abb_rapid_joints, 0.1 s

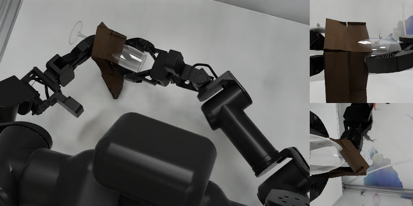R joints -22 -20 58 -82 -19 -5 32, 355 178 210, 12 97 -20, 99 -12 0, 69. L joints 32 61 -17 -109 -46 2 28, 371 260 221, 87 -46 -18, -19 2 -98, 8. Camera 59 -5 1301, 17 5 -98, 27 -96 0
T_ROB_R: MoveAbsJ [-21.8,-19.9,58.3,-81.5,-19.4,-5.3,32.1], vmax, fine, tool0;
T_ROB_R: g_MoveTo 68.9;
T_ROB_L: MoveAbsJ [32.3,61.1,-17.0,-109.0,-45.7,1.5,27.9], vmax, fine, tool0;
T_ROB_L: g_MoveTo 8.2;

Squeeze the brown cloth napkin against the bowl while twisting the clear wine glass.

T_ROB_R: MoveAbsJ [-21.7,-19.9,58.1,-81.4,-19.3,-5.4,31.9], vmax, fine, tool0;
T_ROB_R: g_MoveTo 66.8;
T_ROB_L: MoveAbsJ [21.2,48.8,-24.2,-90.7,-59.2,-2.1,49.8], vmax, fine, tool0;
T_ROB_L: g_MoveTo 0.0;
